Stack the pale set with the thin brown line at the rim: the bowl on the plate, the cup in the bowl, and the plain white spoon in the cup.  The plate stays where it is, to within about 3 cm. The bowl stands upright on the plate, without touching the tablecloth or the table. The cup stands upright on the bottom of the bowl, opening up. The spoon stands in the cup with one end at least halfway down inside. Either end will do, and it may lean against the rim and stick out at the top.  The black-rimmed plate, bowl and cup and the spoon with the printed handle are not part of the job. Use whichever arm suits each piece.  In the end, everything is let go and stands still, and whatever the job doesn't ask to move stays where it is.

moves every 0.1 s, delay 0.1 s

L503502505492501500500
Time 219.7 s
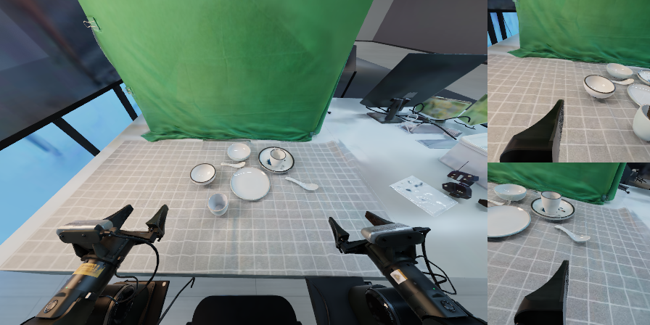C547 R580597289497538593598482510099 L437591291506523597599490496099

L505503510484503499500
L508502515480504498495
L511500519479504497495
L514501524478504497493
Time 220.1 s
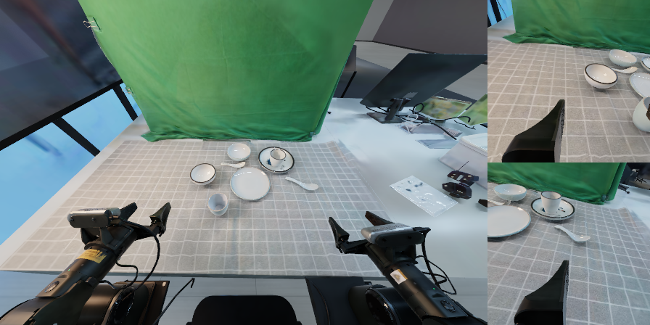C547 R580597289497538593598482510099 L438593294508540591599489496096

L516502527477504497495
L518503532478504496489
L519504536478503497491
L514502527485503498500
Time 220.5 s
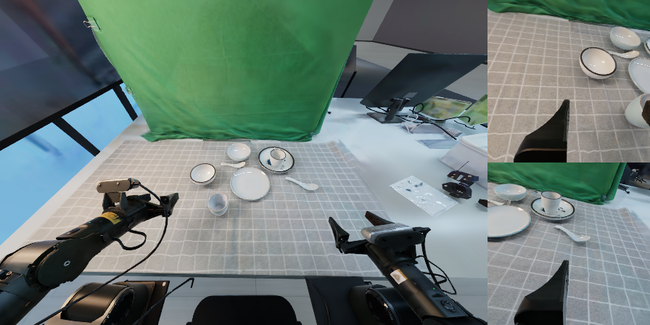C547 R580597289497538593598482510099 L443595303514562577599484495084

L516502528487501497490
L517504531486501497490
L520504535485501496495
L520503538487500496487
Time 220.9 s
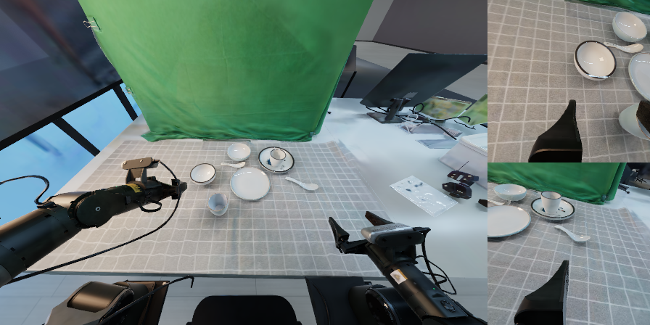C547 R580597289497538593598482510099 L447596313517574565598480497073

L521504538487500496487
L523504539488498495493
L517503527491499496500
L517503527492498496489
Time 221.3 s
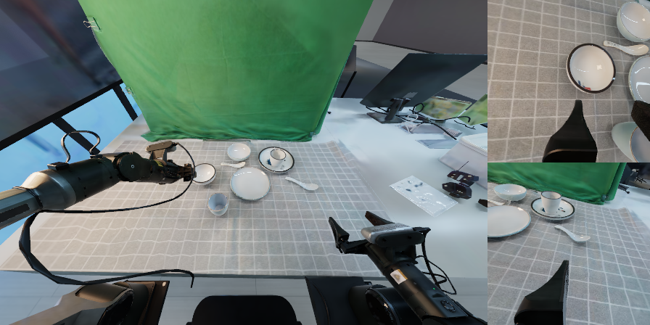C547 R580597289497538593598482510099 L453598325519582553597477500060

L518504530492498497489
L522504537492497496494
L517503527494498497500
L516504527494498497493
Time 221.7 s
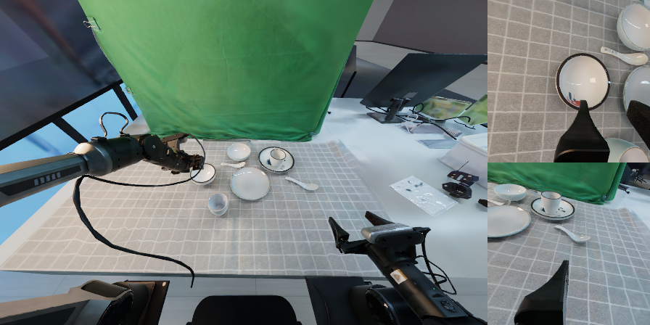C547 R580597289497538593598482510099 L458600335521586547596474505050

L518505530494498497493
L521505536494497497500
L516504526496498498500
L516505526496498498500
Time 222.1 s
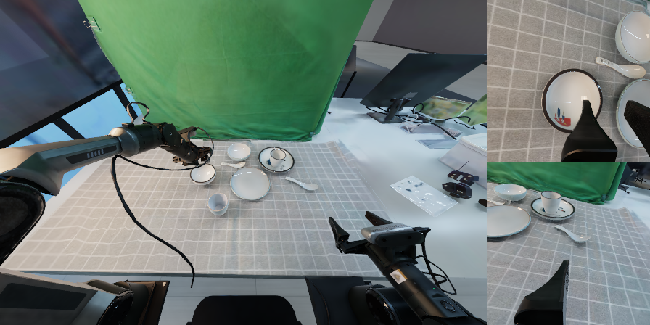C547 R580597289497538593598482510099 L463602346522588542595471510043

L518506530496498498500
L521507536496497497500
L516505525497498498500
L516507524
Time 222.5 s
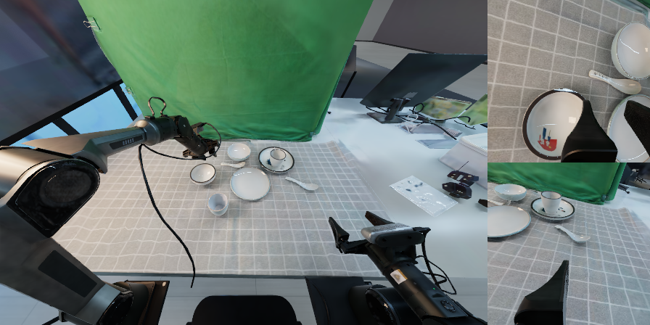C547 R580597289497538593598482510099 L468604356523589539594469514043

L516508525498499499500
L517509526
L514508523498499498500
L511505516
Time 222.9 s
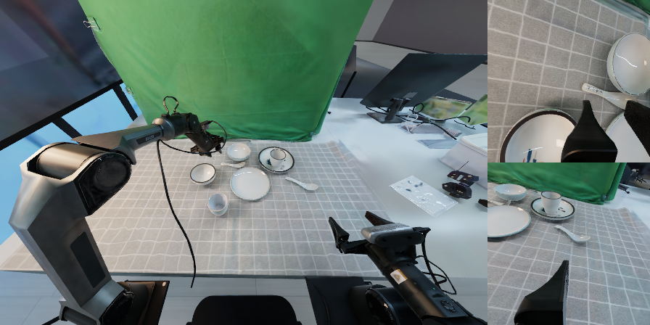C547 R580597289497538593598482510099 L472607364524590538594468516043

L510505513
L509505510
L509505509499499499500
L508505507
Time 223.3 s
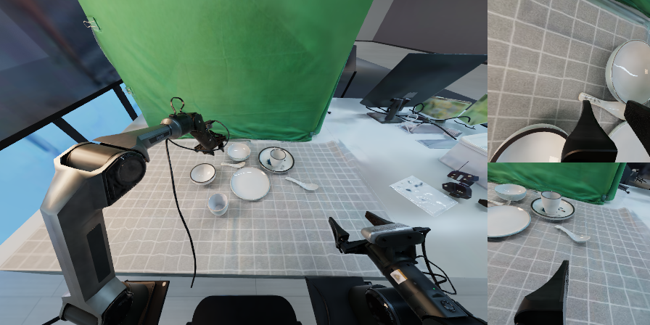C547 R580597289497538593598482510099 L473610369524590537593468517043

L508504507
L507503506
L507503505
L507504504
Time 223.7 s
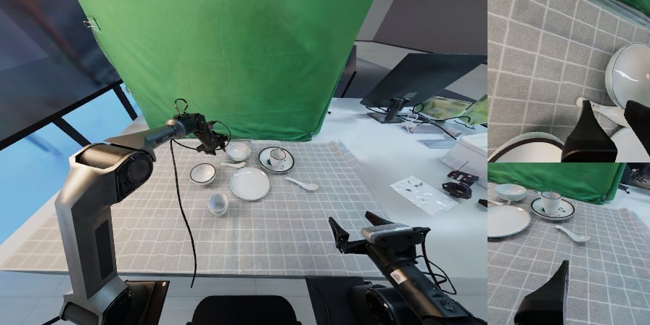C547 R580597289497538593598482510099 L475612371524590537593468518043

L506502502
L505500501
L504498501
L504498502
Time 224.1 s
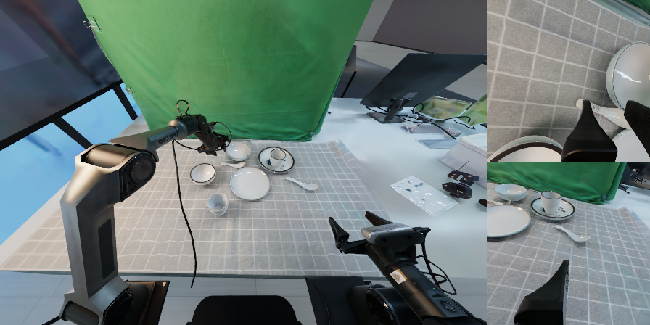C547 R580597289497538593598482510099 L475613371524590536593468518043

L504498501
L504499501
L503500500
L502500500
L502500500
L502499500
L502499500
L502499500
L502499500
L502499500
L502499500
L502499500
L510506511
L516510519
